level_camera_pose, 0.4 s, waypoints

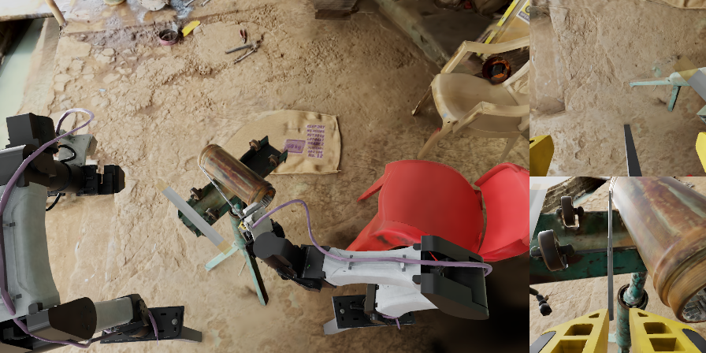R -50 726 302, -54 38 75, 80 -4 60, 13. L -396 591 342, -2 91 42, 100 0 7, 94. Camera 1583, -1 86 52, 100 1 0
R487681325446538575580496560013 L401648336498591542600500507094

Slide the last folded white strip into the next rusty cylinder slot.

R480684333443536574579498561013
